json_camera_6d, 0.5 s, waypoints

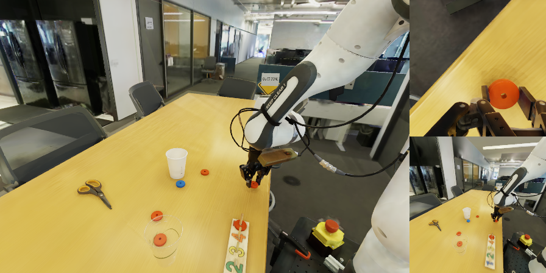R 192 184 785, -5 91 42, -92 13 -38, 37. Camera 532, 4 -90 -44
{"arm": {"position": [0.192, 0.184, 0.785], "rotation": [0.395, 0.401, -0.826, -0.918, 0.127, -0.377], "gripper": 0.037}}

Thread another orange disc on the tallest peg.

{"arm": {"position": [0.150, 0.171, 0.659], "rotation": [0.391, 0.414, -0.822, -0.919, 0.133, -0.370], "gripper": 0.000}}
